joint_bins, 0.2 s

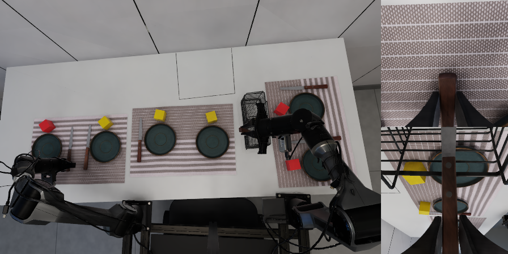R joints 10 90 -55 45 57 76, 281 -130 180, 8 61 -79, -100 5 -6, 15. L joints 61 121 -73 -7 46 -112, 206 622 18, 6 -3 -100, 7 100 -3, 15. Camera 146 -9 979, 20 8 -98, -5 -99 -9

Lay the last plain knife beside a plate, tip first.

129 126 128 127 128 129 23 128 128 128 127 129 129 26
